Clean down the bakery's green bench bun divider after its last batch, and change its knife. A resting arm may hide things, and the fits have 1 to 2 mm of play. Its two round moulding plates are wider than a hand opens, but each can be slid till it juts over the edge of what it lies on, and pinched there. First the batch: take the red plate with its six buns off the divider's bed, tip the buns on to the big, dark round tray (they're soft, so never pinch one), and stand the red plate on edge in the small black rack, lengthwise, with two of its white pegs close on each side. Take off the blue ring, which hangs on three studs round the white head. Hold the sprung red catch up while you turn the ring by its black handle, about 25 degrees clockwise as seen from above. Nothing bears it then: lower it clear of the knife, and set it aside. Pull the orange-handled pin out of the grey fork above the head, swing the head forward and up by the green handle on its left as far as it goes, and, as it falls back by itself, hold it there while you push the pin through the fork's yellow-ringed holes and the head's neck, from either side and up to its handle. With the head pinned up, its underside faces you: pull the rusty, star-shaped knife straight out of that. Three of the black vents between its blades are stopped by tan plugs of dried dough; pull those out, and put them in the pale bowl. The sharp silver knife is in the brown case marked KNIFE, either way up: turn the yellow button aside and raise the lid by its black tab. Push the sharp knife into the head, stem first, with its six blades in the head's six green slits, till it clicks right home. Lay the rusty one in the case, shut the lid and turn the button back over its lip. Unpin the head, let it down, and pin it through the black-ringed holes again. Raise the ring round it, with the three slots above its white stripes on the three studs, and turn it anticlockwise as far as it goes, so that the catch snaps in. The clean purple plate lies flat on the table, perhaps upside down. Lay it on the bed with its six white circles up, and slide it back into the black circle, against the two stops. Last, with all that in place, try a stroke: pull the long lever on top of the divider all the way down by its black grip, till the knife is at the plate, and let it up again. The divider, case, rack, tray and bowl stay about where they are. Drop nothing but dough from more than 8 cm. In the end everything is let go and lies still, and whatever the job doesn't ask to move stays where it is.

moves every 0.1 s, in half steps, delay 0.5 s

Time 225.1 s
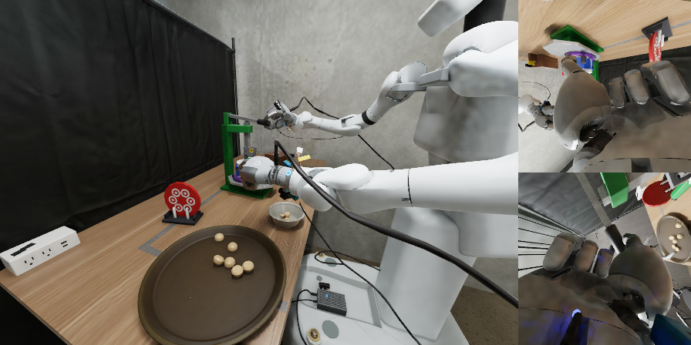C519 R508515454421536450507586550023e632523513 L496558397480577561407466512094e597509293

R496522505
R496522505
R496522505
R496522505
R496522505
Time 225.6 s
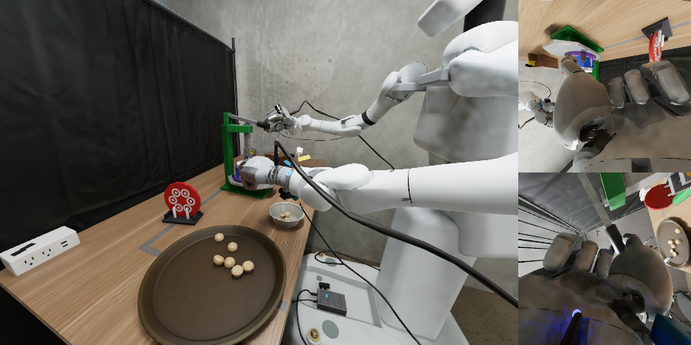C519 R508518454419531451501585552023e632524513 L496558397480577561407466512094e597509293

R496522505
R496522505
R496522505
R500500503497502485490
R504478501492502474490
R506462499489502471490
R506456499489500471490
R503454502491500473490
R500454503491500473490
R499454504491500473490
R496452505490500474490
